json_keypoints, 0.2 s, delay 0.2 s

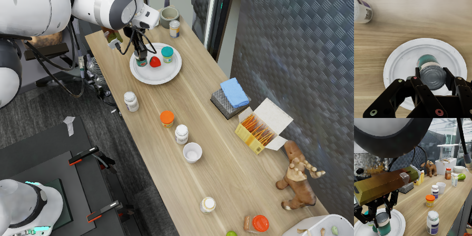R 523 350 102, 1 0 -100, 0 100 0, 44. Camera 376 -274 813, 19 40 -90, 90 -44 0
{"arm": {"points": [521.5, 350.4, 221.5, 522.4, 318.0, 101.6, 522.7, 382.2, 101.4]}}

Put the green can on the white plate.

{"arm": {"points": [526.1, 352.7, 219.3, 526.0, 340.4, 99.3, 526.0, 364.9, 99.3]}}
